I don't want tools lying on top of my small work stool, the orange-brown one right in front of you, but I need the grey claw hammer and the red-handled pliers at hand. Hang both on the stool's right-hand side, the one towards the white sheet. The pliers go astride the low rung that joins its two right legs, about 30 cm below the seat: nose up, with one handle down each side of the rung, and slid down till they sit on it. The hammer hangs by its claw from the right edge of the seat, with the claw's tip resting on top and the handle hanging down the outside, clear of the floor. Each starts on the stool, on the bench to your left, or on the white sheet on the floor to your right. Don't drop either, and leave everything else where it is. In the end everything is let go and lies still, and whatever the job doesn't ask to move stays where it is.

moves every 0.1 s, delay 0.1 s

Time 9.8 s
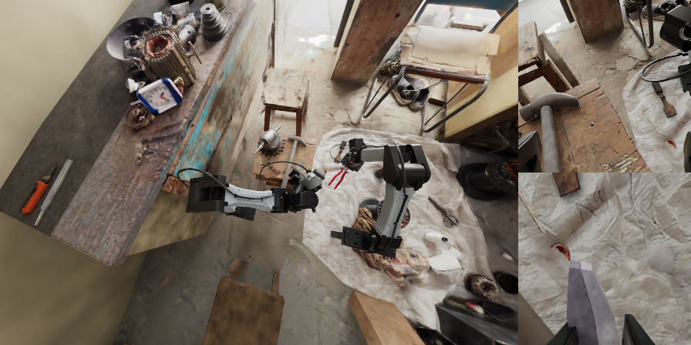C572 R611739331518597516577497436025 L539666301549531581579524443079

R461412497504501501490
R461413496505501501490
R460411498506501500490
R459408503508501499490
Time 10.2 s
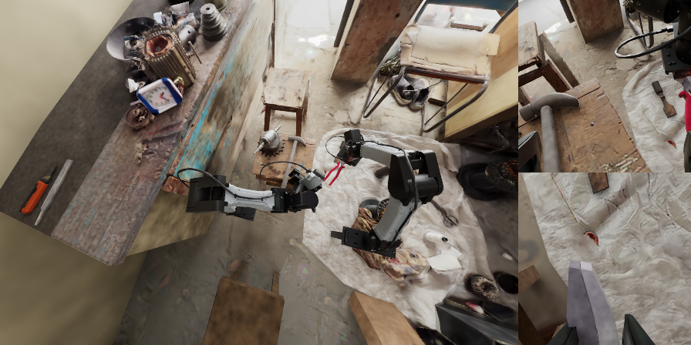C572 R596714332515597521578501437025 L539666301549531581579524443079

R459405506511501498490
R459404504513501497490
R460404500514501497490
R461404498514501496490
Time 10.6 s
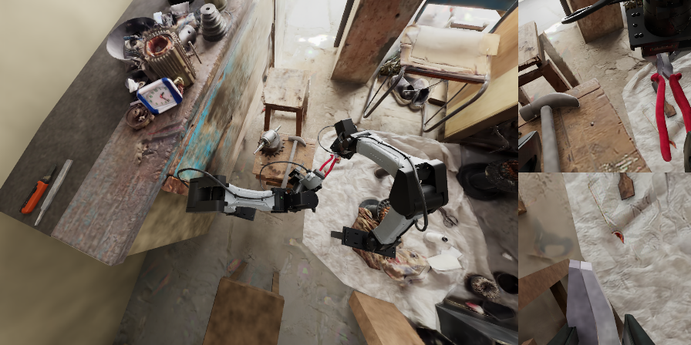C572 R583694335516594529579506439025 L540666301549531581579524443079

R465407496515502497490
R468410495516502497490
R480424492514503497490
R488435492513503498490
